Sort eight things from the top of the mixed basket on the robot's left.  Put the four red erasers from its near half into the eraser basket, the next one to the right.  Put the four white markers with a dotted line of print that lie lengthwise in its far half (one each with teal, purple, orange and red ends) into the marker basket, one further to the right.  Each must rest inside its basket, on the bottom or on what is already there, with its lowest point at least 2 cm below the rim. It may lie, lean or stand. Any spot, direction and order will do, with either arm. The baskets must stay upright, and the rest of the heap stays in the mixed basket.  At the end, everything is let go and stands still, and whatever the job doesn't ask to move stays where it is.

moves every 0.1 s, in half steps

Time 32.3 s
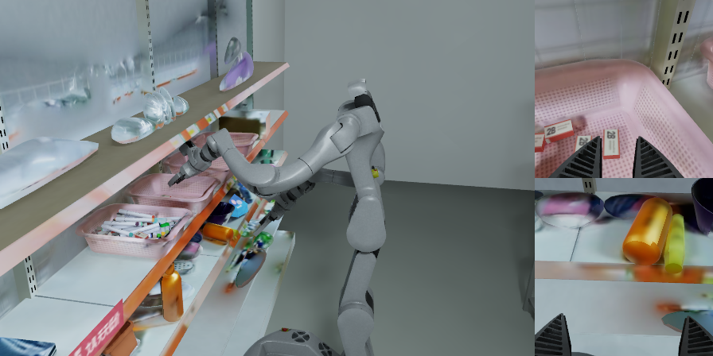C520 R489764776435575511517501598119e619683739 L402681722435563543553497584035e500635615 E500521

L615446455504510507500
L602464427501504506500
L589482401501500504500
L545500375500492502500
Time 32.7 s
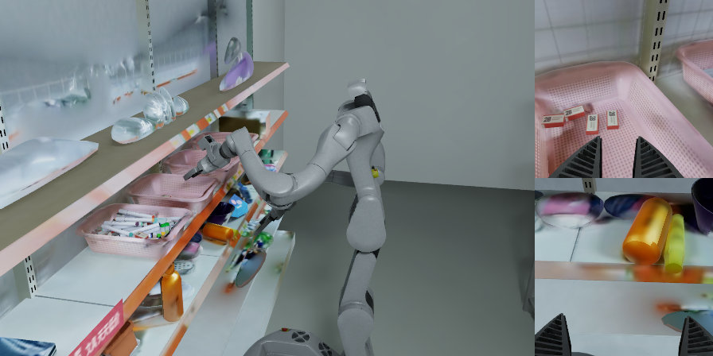C520 R489764777435575511517501598119e619683739 L420670707433558546555497583035e514634596 E500521

L507514362498488498500
L490520355497486496500
L488522358497486496500
L488524368495488497500
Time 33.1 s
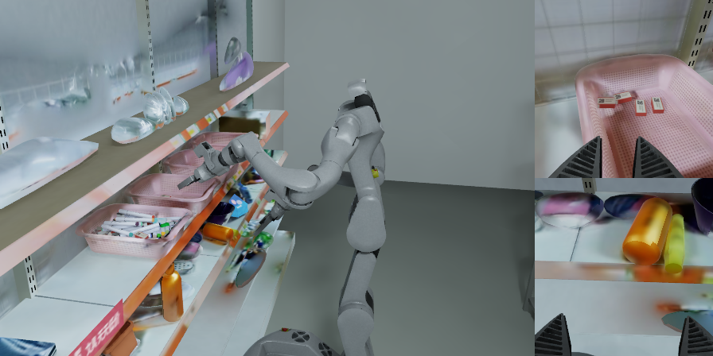C520 R489764777435575511517501598119e619683739 L417670680429557541548497588035e530626582 E500521

L488524376495490495500e563490469
L490520390497494495500e549518482
L501534410498496492500
L498528409498496492500
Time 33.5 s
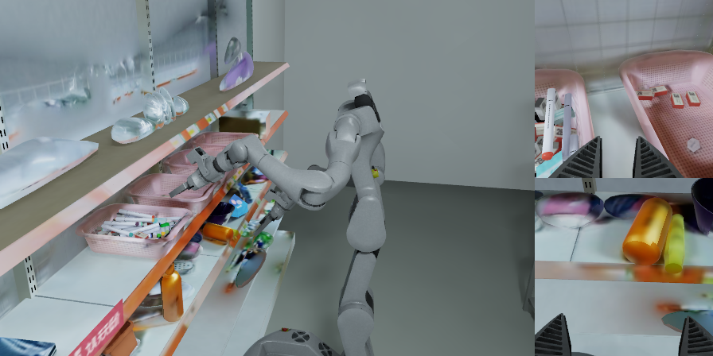C520 R489764777435575511517501598119e619683739 L414669661427558537544498590035e540625578 E500521

L492514398496496493500e531510490
L486510378496496493500e529508492
L485504371499498494500
L486510366498496492500
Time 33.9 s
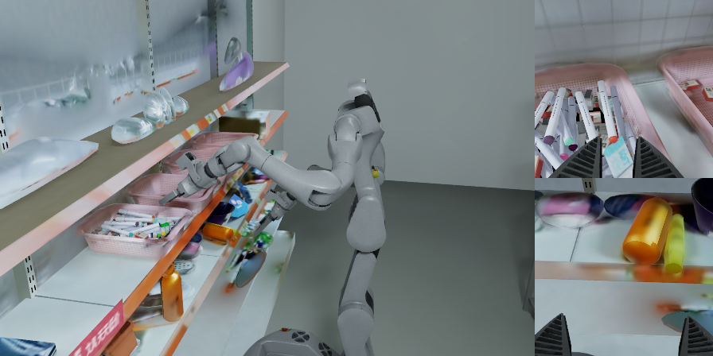C520 R489764777435575511517501598119e619683739 L409668635428560535542498591035e546623576 E500521

L488516366498496490500
L477498374504494489500
L469480386508494488500e473450507
L481504402506494491500e477484507
